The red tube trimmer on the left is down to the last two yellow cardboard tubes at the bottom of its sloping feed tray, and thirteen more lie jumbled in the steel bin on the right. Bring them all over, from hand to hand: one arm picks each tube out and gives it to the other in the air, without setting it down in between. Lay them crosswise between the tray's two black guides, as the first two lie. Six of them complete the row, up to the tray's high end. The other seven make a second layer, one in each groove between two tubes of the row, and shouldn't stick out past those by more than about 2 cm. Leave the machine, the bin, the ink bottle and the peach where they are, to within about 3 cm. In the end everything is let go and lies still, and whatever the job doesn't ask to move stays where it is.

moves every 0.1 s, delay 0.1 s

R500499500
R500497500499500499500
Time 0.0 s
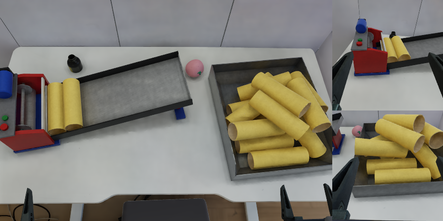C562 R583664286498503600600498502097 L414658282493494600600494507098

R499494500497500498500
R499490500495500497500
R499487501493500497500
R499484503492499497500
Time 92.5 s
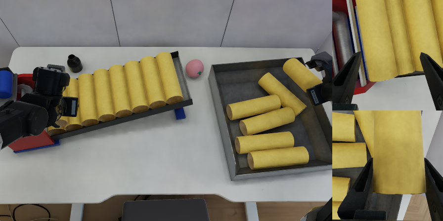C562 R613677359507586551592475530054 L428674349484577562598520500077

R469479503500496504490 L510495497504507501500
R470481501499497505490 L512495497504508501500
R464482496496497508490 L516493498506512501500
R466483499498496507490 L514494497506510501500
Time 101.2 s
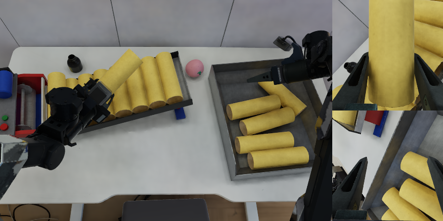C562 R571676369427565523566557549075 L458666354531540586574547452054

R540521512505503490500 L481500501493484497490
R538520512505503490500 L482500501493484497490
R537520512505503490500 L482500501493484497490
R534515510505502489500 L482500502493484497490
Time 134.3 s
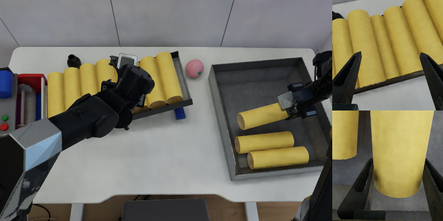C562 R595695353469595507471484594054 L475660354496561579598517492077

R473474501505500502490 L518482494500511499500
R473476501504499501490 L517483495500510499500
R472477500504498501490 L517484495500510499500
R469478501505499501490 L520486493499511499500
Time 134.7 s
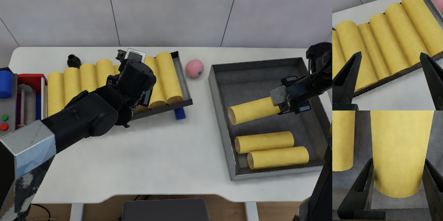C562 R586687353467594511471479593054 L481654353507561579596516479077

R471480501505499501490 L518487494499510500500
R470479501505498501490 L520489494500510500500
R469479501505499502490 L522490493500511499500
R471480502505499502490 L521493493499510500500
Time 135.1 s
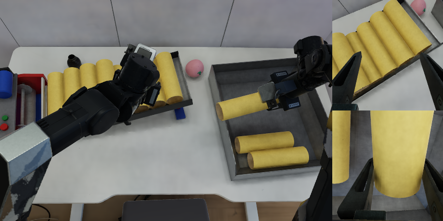C562 R575679353466593516471473592054 L489648351519561576592515465077

R471479501505498501490 L521495494499510500500
R469479501505499501490 L525495493499512500500
R473480502505499501490 L521497494499510500500
R474480502506498501490 L523498493499511500500
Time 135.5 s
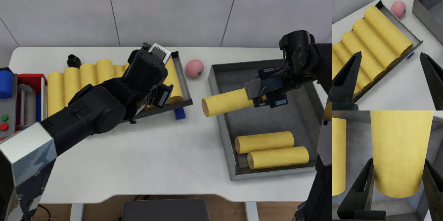C562 R562672353463591521471468590054 L498646348532562571586514450077

R474480502506499502490 L527499492499514500500
R474481501507499502490 L528500491498515499500
R478482502507499502490 L524502493498515500500
R482485501507499502490 L519502495499515500500
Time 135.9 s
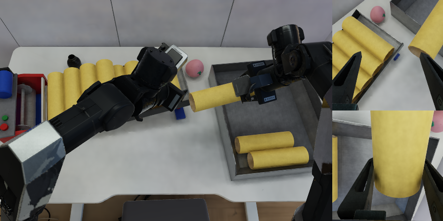C562 R553665354461588528472460587054 L509645346546564562573512433077

R485489500506499501490 L516502495499515500500
R488491499506499501490 L512502497499515500500
R489492499506499502490 L509502499499514499500
R492493499506499502490 L506502500498513499500
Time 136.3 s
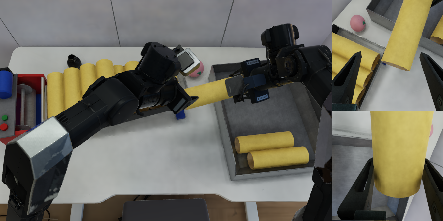C562 R549663354458585533472454584054 L515646343558564551558511420077

R493493499506499502490 L505502500498514500500
R493494499506499502490 L504502501499514500500
R493494499506500501490 L504502501499513500500
R493494499504500501490 L505502501499509500500
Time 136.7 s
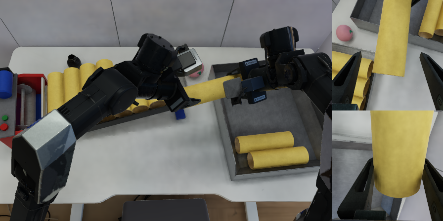C562 R547661354456581539473447580054 L517646342567565536540509409077

R493493499503499501490 L505501502499506500500
R495495499 L503501501500503500500
R497497499
R498498499
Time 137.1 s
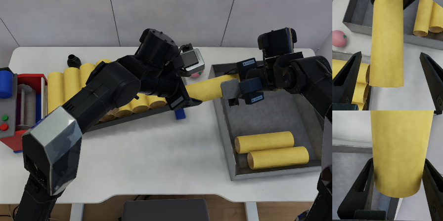C562 R544660354455579541473444579054 L519646342570565530533508406077

R499497499
R499497500
R499497500
R499498499
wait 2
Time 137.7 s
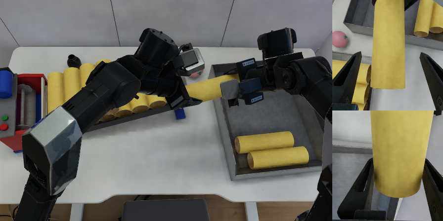C562 R544659354455579541473444578054 L519647343570565530533508406077

hold
hold
L498506500500501499500
L496513501
L497518501
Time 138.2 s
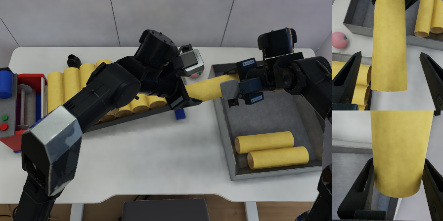C562 R544659354455579541473444578054 L519649343571564530533508406077

L501516501499501500500
L504516501
L505515502
L505513501500500500492
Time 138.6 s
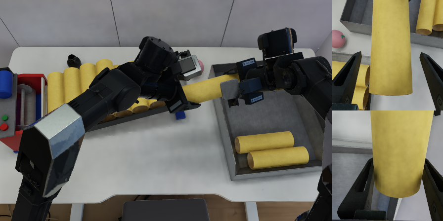C562 R544659354455579541473444578054 L519654344571564530532508406077

L505511501500500500492
L503507499499500500468
L502504499499500500472
L502501499499500500485
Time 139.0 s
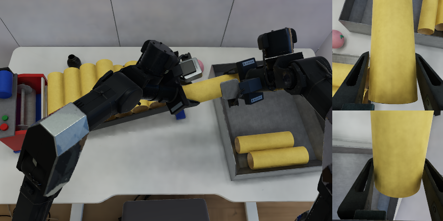C562 R544659354455579542474444578054 L520657345572563529532508405054

L501501499500500500488
L501502499500500501488
L501501499500500500488
R500500500500500500522
R500500500500500500522
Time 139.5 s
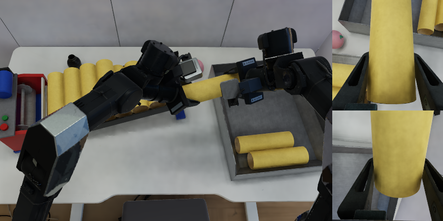C562 R544659354455579542473444578060 L520657345572563530532508406054

R503493495500500500515
R506486491
R511480487
R516477486500501500500
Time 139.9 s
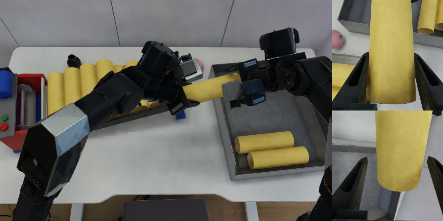C562 R545656350455580541472444578075 L520657345571564529532508405054

R523492485496503498500 L492500504500497500490
R530506488494505497500 L483501508500494501490
R531517489491506496500 L474502512500488502490
R531524490489506495500 L470498515502482501490
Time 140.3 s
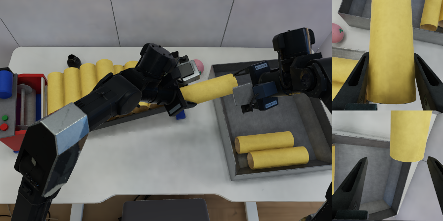C562 R552655344458583536471451582075 L516660347567565535540508408054

R529526492489506495495 L470498513502481501490
R528528493489506495495 L471500511502482502490
R528528493489505495500 L471501512502482502490
R528528492488505495500 L472501512502482502490
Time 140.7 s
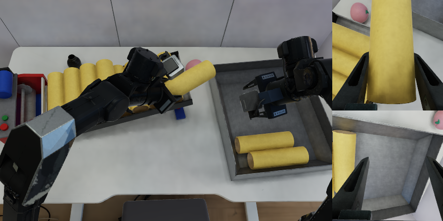C562 R559664341465590527471462588071 L506660351555566551560511421054

R528529492488506495500 L471501512501482502490
R527529492488506495500 L471500512501482502490
R527528492489506495500 L471500513502481502490
R526527492489506495500 L472500513502481501490
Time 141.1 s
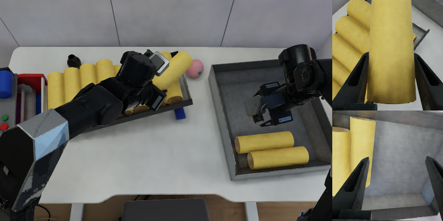C562 R567674339473595515473478594071 L495662355538567564578514439054

R524524493488506495500 L475501511502482501490
R522521494488505495500 L476500511502482502490
R519518495489505495500 L480500508502482502490
R517514497490506495500 L483501507501482503490
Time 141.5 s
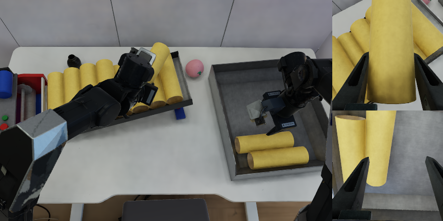C562 R573683335482598501476494597071 L485662359517565574591518463054

R514511497489506496500 L488500506501482502490
R514509498489505496500 L493501504501482502490
R513508499490505495500 L494501503501483503490
R512507500490506495500 L495500503501483502490
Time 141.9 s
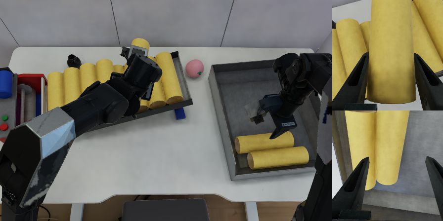C562 R576687334488599488480510598071 L479662361494564577597521490054

R510506499490505495500 L496500504501483502490
R510507499490504495500 L496500504501484503490
R508507499492503497500 L496500504501488502490
R507507500495503498500 L496500504501492501490
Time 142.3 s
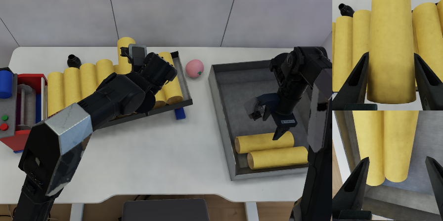C562 R579689333494597475486524596071 L476663362474563573596523514054

R506504500498502498500 L497499502500496501490
R505501500
R505500500
R505500500
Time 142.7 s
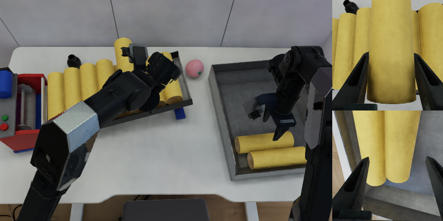C562 R580690333496596473488527596071 L476664362470563572595525519054

R504500500
R504500500
R504500500
R504501500
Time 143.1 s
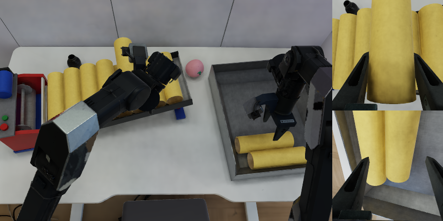C562 R580690333496596473488527596071 L476663362469563572595525519054

R503501500
hold
hold
hold
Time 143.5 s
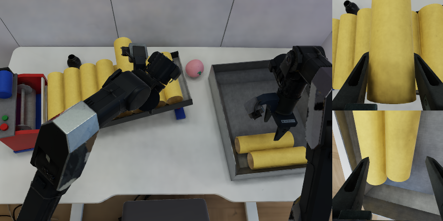C562 R581690333496596473488527596071 L475663362469563572595525519054

R499510500 L500510499501500502490
R497520500 L501520499501500504490
R495527499 L500529496500501505490
R493530498 L499530496500501506490
R493529498 L495529496499501505490
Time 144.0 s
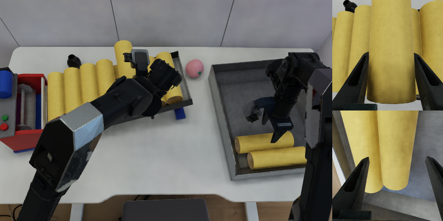C562 R581699334496596473490526596071 L475671362466559573594529521054

R494528498 L495525497
R494523498 L495519497
R494518498 L495512498
R494512499 L497505499500500500514
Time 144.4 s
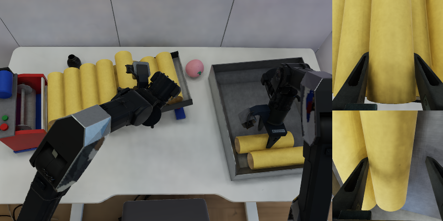C562 R581708333496596473491527596071 L474679361465559573593531520054

R494510500 L498502500500500500507
R494506500499499500471
R494503499499499500471
R494501500500498501484 L502492497
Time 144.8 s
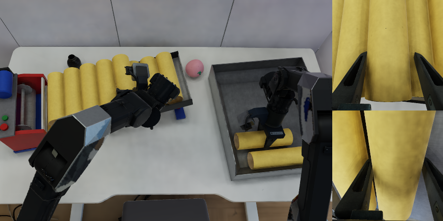C562 R581711333496596472492528596054 L474679361465558573593531520061

R494500500500498501489 L506482495
R495500500500498500489 L511471493
R495500500500498500489 L515464491
R495500500 L511476493
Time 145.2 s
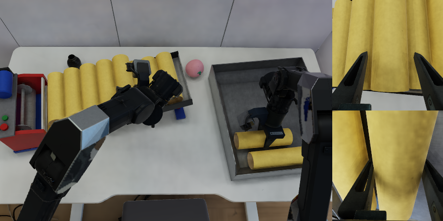C562 R581711333496596472491528596054 L475672359464559572593532520061

R495493500 L512482492502501498517
R496485500 L513481489503501498517
R496473499 L520480486505503497509
R499463500 L523482484506503496500
